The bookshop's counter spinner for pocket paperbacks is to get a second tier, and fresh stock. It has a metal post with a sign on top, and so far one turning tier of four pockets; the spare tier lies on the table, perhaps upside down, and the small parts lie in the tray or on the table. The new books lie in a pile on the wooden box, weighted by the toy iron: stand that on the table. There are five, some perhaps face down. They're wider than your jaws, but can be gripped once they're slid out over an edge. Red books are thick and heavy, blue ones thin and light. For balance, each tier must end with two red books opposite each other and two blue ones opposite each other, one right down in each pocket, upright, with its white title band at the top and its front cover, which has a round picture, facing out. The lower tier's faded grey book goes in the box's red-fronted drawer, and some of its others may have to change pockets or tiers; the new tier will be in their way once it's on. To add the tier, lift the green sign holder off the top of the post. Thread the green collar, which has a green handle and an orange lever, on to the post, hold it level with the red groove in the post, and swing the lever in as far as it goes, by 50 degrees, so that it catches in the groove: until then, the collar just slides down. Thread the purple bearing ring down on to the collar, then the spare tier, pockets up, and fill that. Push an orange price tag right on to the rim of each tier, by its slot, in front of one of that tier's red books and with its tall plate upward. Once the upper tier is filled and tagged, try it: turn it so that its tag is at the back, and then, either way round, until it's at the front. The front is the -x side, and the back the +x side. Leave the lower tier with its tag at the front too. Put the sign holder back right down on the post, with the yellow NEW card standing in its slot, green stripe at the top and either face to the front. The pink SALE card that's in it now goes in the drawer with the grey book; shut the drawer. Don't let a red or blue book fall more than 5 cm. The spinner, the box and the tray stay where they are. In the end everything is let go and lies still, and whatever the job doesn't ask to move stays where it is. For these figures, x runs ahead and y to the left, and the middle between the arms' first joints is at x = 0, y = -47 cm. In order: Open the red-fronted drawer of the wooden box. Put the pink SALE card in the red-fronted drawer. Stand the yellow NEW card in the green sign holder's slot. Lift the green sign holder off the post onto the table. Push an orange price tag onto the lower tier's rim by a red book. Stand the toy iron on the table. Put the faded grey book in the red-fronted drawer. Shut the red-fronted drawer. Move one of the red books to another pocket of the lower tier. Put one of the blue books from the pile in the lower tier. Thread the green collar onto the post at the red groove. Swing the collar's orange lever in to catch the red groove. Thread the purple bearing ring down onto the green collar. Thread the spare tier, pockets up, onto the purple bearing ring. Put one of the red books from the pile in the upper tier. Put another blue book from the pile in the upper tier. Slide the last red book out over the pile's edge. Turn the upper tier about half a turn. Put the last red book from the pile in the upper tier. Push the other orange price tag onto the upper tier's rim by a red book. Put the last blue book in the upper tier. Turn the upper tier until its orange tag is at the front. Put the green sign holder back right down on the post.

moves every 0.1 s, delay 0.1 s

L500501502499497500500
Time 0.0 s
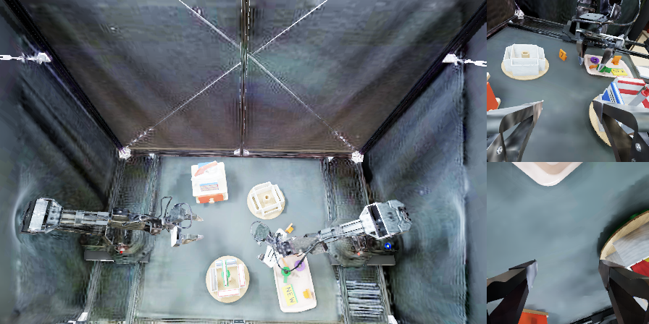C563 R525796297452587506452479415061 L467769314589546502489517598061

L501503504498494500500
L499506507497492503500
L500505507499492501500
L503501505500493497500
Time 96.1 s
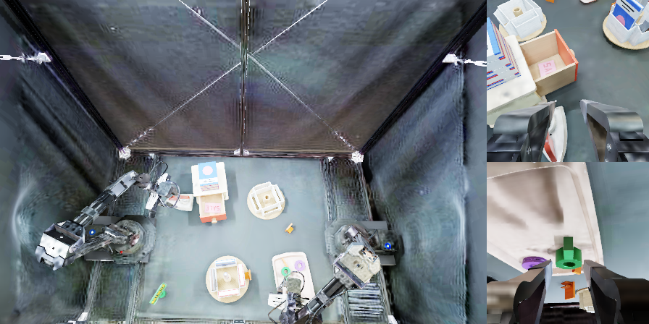C563 R550804264509577563401499515030 L440775340563575480533497594028

L521485475502514499500
L521486474502514499500
L523487473502515499500
L522489474502514499500
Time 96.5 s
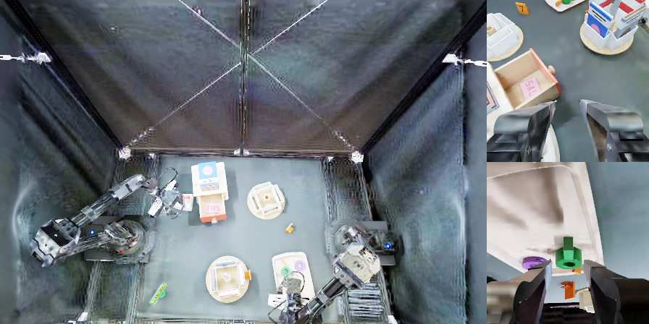C563 R550804264509577563401499515030 L447772330558576469550497587028

L522491473501514500500
L523492472501514500500
L523492474501514499500
L523493472501515499500
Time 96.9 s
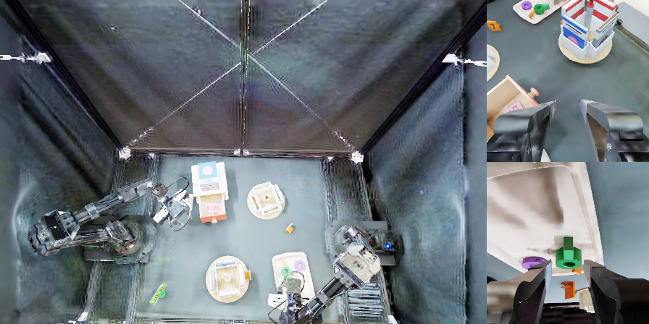C563 R550804264509577563401499515030 L453771318550576459565498576028

L525493471501514499500
L523494472501513499500
L523495471501514498500
L524496470500514499500
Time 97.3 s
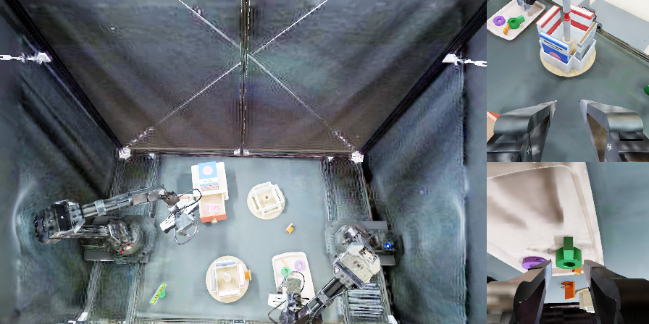C563 R550804264509577563401499515030 L459771307541577451578499562028

L523496472500513499500
L523497469500514498500
L524499468500515498500
L523499470500514498500
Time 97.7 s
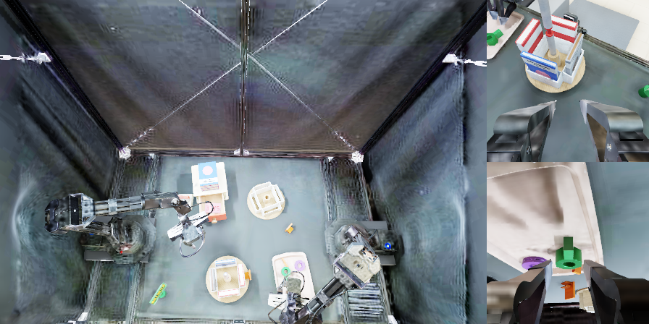C563 R550804264509577563401499515030 L465773297530577444588500548028

L522501469500514498500
L521502470500514497500
L520502472500513497500
L515499481500509498500
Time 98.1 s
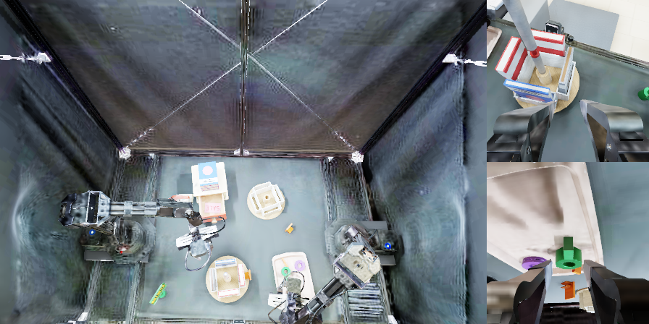C563 R550804264509577563401499515030 L471776286519577439595501531028

L512499485500507498500
L511501487500506497500
L510501487500506497500
L510500488500506497500
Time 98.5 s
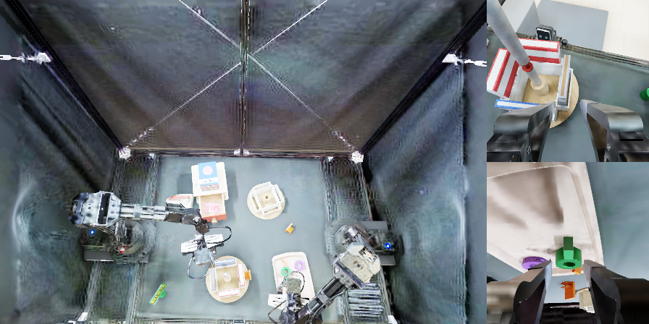C563 R550804264509577563401499515030 L473779280513577438598502522028

L510498491499505497500
L509497492499504497500
L508496492499503497500
L508496492500503497500
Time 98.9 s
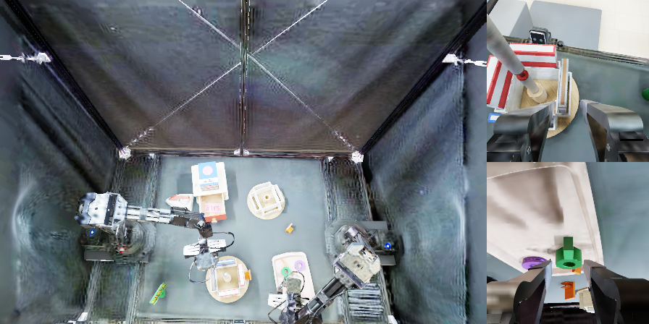C563 R550804264509577563401499515030 L474781277509577437599502516028

L508496492500503497500
L508495494500503497500
L508494497500501497500
L507493499
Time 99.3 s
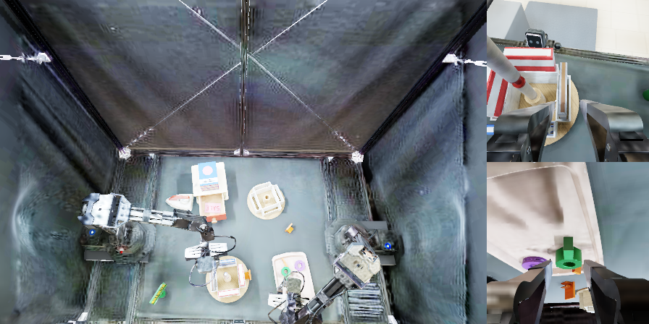C563 R550804264509577563401499515030 L475783275507577437599502513028

L506491499500500497500
L506491500
L506491499499500497500
L504493499
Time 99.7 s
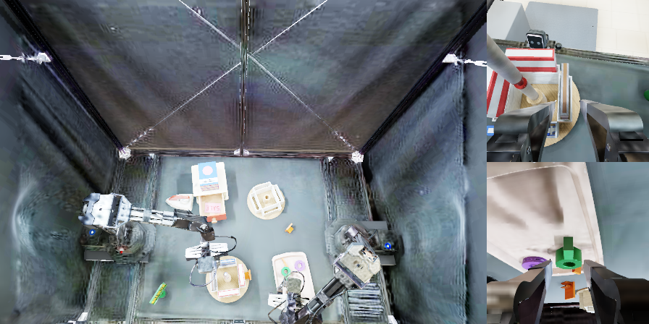C563 R550804264509577563401499515030 L475782275507577437599501513028

L503495500
L502496500
L501497500
L500498500
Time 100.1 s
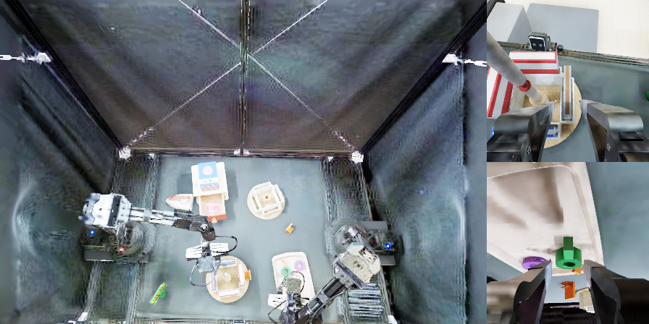C563 R550804264509577563401499515030 L476781275508577436599500513028

hold
hold
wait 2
L501506496501501500500
L501510492
